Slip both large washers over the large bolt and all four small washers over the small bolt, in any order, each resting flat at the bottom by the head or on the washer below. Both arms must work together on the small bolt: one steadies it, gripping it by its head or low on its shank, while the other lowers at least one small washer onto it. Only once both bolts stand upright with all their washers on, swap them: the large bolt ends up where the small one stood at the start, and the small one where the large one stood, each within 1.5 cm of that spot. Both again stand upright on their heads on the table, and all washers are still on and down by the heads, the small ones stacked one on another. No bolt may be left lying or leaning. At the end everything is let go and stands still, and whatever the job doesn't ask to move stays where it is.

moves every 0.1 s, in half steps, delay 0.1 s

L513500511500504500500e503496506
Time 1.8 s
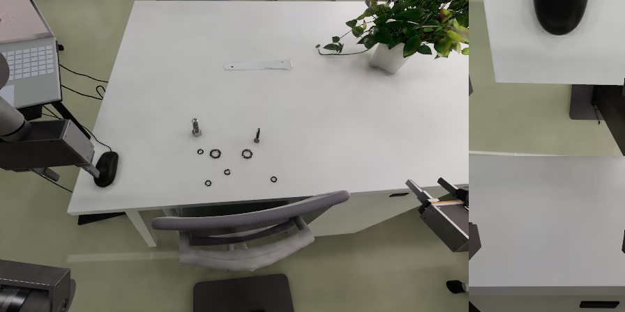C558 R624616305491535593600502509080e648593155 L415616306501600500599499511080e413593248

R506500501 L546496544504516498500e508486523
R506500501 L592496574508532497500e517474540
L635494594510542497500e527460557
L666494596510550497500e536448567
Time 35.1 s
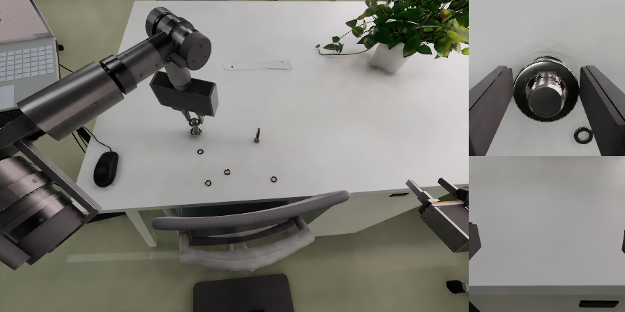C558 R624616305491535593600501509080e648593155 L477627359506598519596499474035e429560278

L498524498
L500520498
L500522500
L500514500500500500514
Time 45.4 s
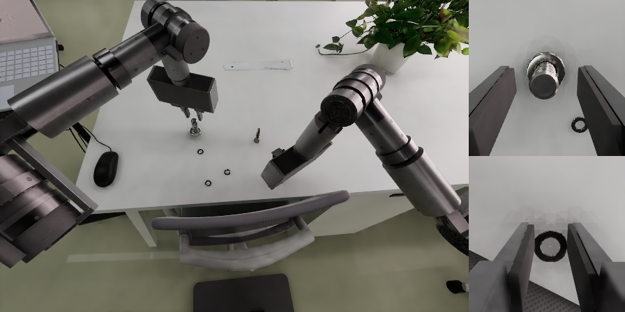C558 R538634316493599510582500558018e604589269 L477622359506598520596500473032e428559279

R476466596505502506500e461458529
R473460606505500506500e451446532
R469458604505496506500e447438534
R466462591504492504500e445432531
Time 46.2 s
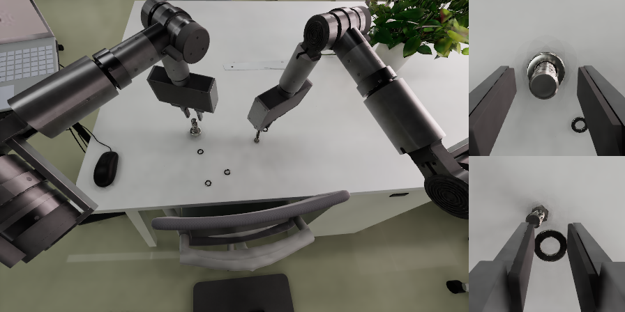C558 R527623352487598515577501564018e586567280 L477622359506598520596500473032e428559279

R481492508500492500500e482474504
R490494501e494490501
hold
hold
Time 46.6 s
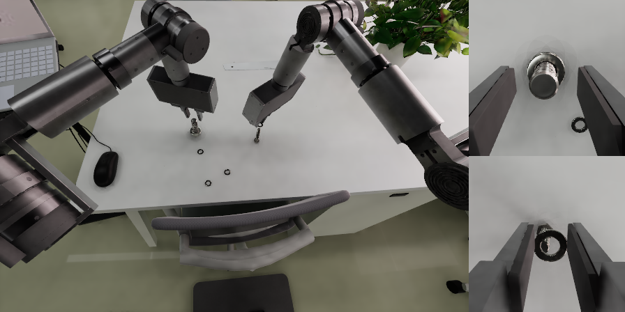C558 R524621354486598514574501567018e582562281 L477622359506598520596500473032e428559279

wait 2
R500502498
R498502496
R498502496
R498504496
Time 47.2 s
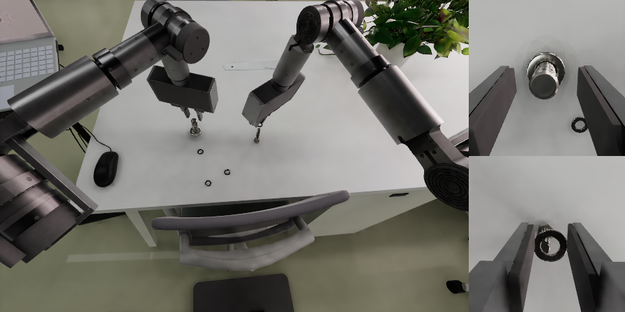C558 R524621354486598515574501567018e582563280 L477622359506598520596500473032e428559279

R498504496
R500506496
R500506498502498502500
R500504498
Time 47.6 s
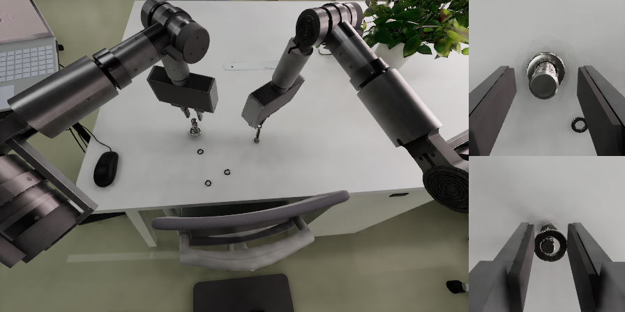C558 R523622353485598515574501567018e582564280 L477622359506598520596500473032e428559279

R502506498500496500500
R502504498
R502502500502498500500
R500502500
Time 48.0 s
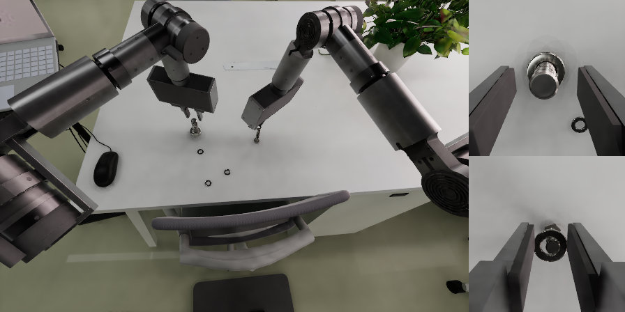C558 R523623352484598515572501569018e583565279 L477622359506598520596500473032e428559279

R500504498
hold
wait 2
L503492488e494508496
L505476462e483522489
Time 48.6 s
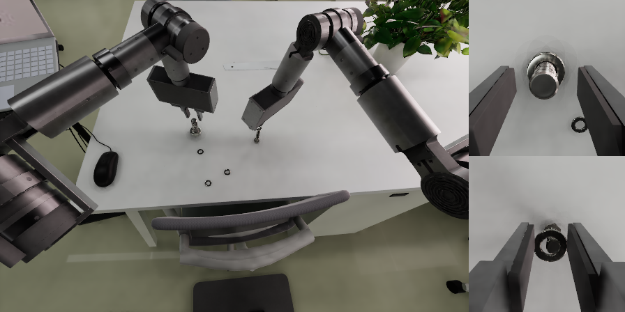C558 R523623352484598515572501570018e583566279 L477621358506598520596500473032e427559278

L507464442e475530484
L502472450e481526484
L500490478e491512493
hold
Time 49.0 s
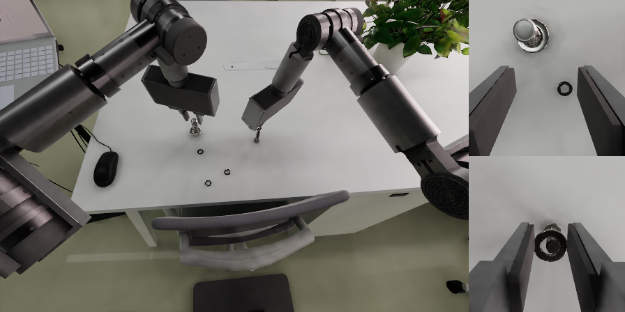C558 R523623352484598515572501570018e583566279 L478614349506598520596500473032e424563276

hold
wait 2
L504504500500502498500e500500500
L514510499500508496500e498504498
L524520496499514492500e497510494
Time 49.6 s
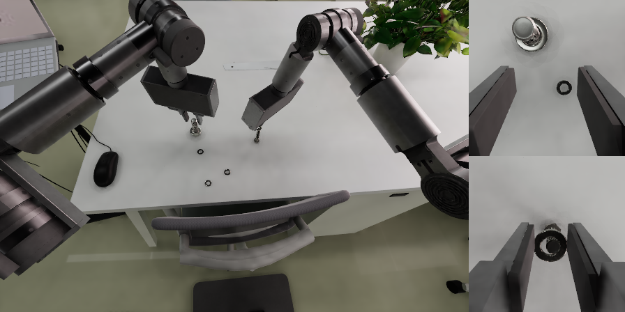C558 R523623352484598515572501570018e583566279 L478615349508598520596498472032e423564276

L539530493499520486500e495516490
L549536490502526482500e491522485
L557540487504530478500e489528483
L563542485506532474500e488530479
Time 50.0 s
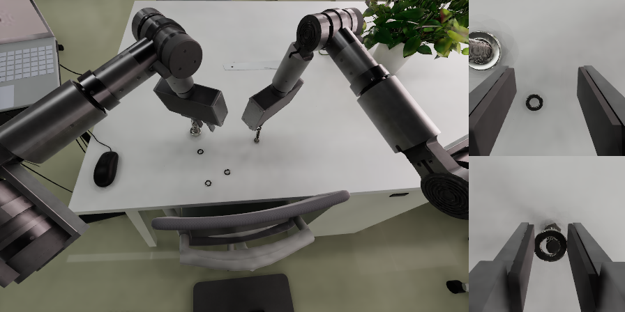C558 R523623352484598515572501570018e583566279 L488621348522596519588488455032e422568274

L568542484508534473500e488532477
L570538482510532471500e488532477
L570532482515530469500e486534473
L565528485519528469500e484536471
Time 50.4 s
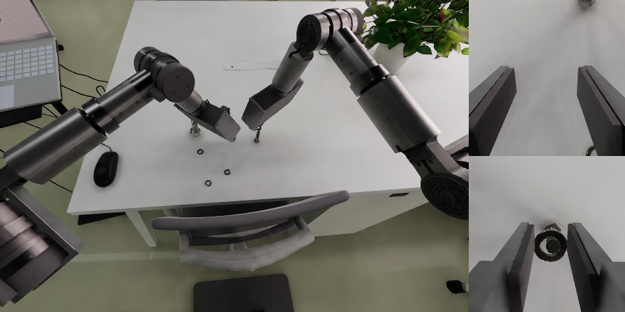C558 R523623352484598515572501570018e583566279 L505628345548586518569475432032e419574269

L559522487521524468500e487536469
L551516490525520470500e485536467
L543512496526514472500e485534467
L534510499526510472500e485532467
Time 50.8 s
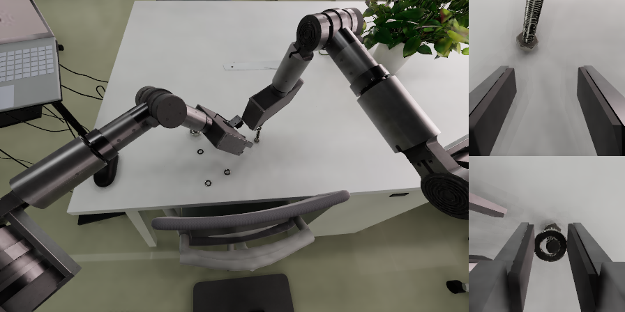C558 R523623352484598515572501570018e583566279 L518630343571567522549476417032e416582262

L522508504526504476500e487530467
L511508509526500480500e487530467
L503508510525496484500e489526469
L495510512523492488500e486524471
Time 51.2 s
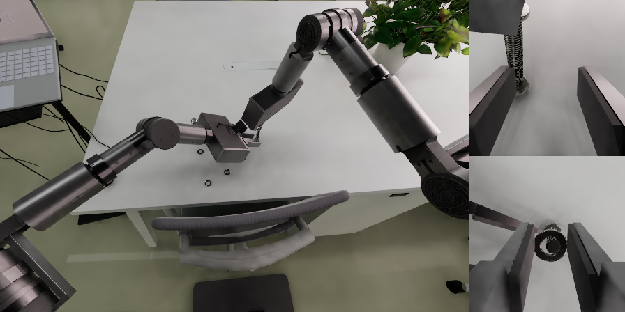C558 R523623352484598515572501570018e583566279 L523630345582548533544487411032e414588256

L489512509521494492500e488520473
L489510509517494493500e492516477
L487508509512492495500e494512481
L489506507510494497500e493510485
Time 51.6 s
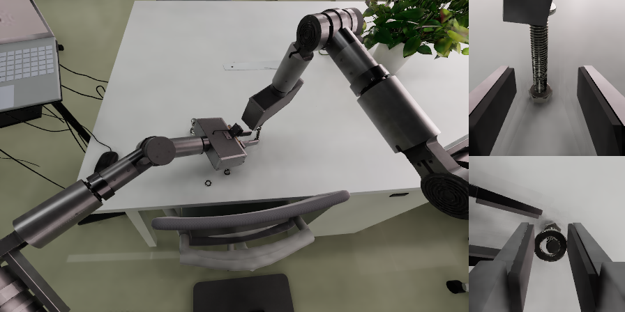C558 R523623352484598515572501570018e583566279 L521631348582536544548497412032e412591251

L494506501506498499500e497506492
L496504500e498502496
hold
hold
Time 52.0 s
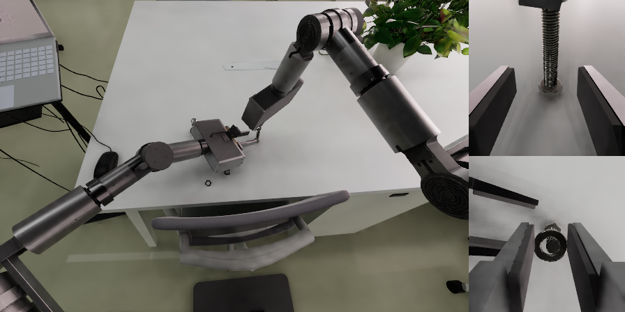C558 R523623352484598515572501570018e583566279 L520632349582533547549500413032e411593249

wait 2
L506502502500500500494
L510506505500500500494
L510508505
L512504503
